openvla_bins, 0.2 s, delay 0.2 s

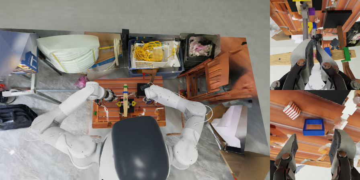R 126 89 1302, 0 30 95, 94 -31 10, 55. L -148 54 1134, 48 21 86, -5 -97 26, 2. Camera 1325, 0 -30 -95

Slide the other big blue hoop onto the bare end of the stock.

127 130 135 128 128 128 117 128 128 128 128 128 128 6
